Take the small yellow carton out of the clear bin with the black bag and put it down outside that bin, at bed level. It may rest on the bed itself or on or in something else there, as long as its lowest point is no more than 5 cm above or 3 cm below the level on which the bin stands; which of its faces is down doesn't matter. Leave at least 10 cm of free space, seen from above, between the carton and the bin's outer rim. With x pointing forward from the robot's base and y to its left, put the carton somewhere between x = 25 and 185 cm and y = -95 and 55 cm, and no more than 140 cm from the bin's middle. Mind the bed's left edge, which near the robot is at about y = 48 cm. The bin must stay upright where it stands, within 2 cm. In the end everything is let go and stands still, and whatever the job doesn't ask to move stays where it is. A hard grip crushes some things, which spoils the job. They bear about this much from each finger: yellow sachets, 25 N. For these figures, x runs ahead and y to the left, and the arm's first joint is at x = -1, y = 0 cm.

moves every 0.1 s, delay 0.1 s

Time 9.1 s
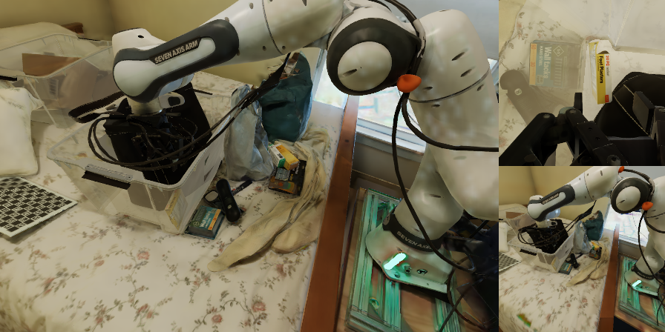C540 R450624382515597482403517515054e550525360

R492498500
R492498500
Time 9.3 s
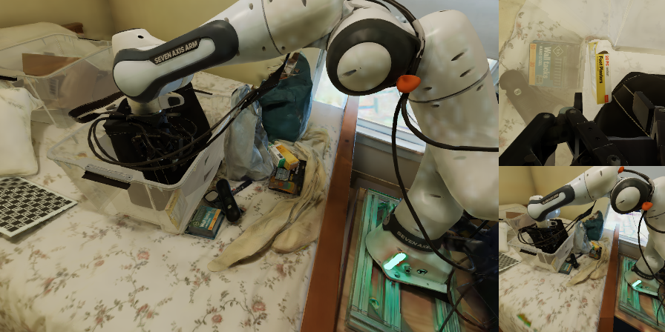C540 R450624382514597482403517515054e550525360

R492498500
R494499501
